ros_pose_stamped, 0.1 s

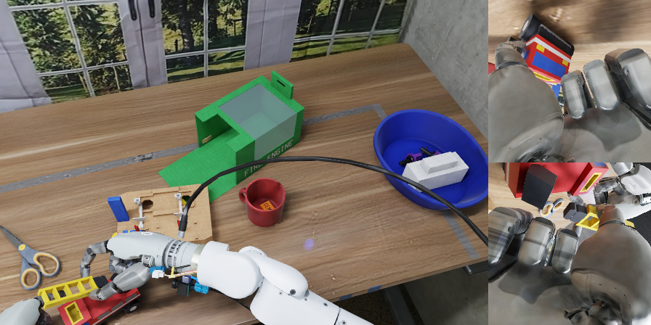R 394 244 121, -22 76 -62, -97 -23 6, 29, tips -57 -143 233, -54 -183 235, -23 -142 136, -2 -144 133, 17 -151 126. L 371 297 42, 6 -54 -84, 96 27 -10, 52, tips -83 133 221, -85 198 222, -45 148 126, -24 150 123, -4 157 116. Camera 39 67 852, 59 -17 -79, -28 -96 0
right_pose: {position: {x: 0.3940, y: 0.2439, z: 0.1213}, orientation: {x: -0.697, y: 0.568, z: 0.360, w: 0.250}}
right_gripper: {position: 0.0290}
right_thumb: {thumb_x: -0.0567, thumb_y: -0.1427, thumb_z: 0.2332}
right_index: {index_x: -0.0544, index_y: -0.1826, index_z: 0.2351}
right_middle: {middle_x: -0.0231, middle_y: -0.1425, middle_z: 0.1363}
right_ring: {ring_x: -0.0021, ring_y: -0.1440, ring_z: 0.1330}
right_little: {little_x: 0.0172, little_y: -0.1507, little_z: 0.1256}
left_pose: {position: {x: 0.3709, y: 0.2969, z: 0.0417}, orientation: {x: 0.569, y: 0.773, z: -0.207, w: 0.190}}
left_gripper: {position: 0.0516}
left_thumb: {thumb_x: -0.0828, thumb_y: 0.1330, thumb_z: 0.2209}
left_index: {index_x: -0.0848, index_y: 0.1983, index_z: 0.2221}
left_middle: {middle_x: -0.0450, middle_y: 0.1482, middle_z: 0.1258}
left_ring: {ring_x: -0.0239, ring_y: 0.1502, ring_z: 0.1233}
left_little: {little_x: -0.0044, little_y: 0.1571, little_z: 0.1160}

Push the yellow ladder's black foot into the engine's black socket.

right_pose: {position: {x: 0.3929, y: 0.2380, z: 0.1131}, orientation: {x: -0.702, y: 0.574, z: 0.349, w: 0.238}}
right_gripper: {position: 0.0150}
right_thumb: {thumb_x: -0.0571, thumb_y: -0.1421, thumb_z: 0.2333}
right_index: {index_x: -0.0547, index_y: -0.1835, index_z: 0.2352}
right_middle: {middle_x: -0.0231, middle_y: -0.1425, middle_z: 0.1362}
left_gripper: {position: 0.0060}
left_thumb: {thumb_x: -0.0829, thumb_y: 0.1323, thumb_z: 0.2210}
left_index: {index_x: -0.0847, index_y: 0.1981, index_z: 0.2221}
left_ring: {ring_x: -0.0239, ring_y: 0.1503, ring_z: 0.1231}
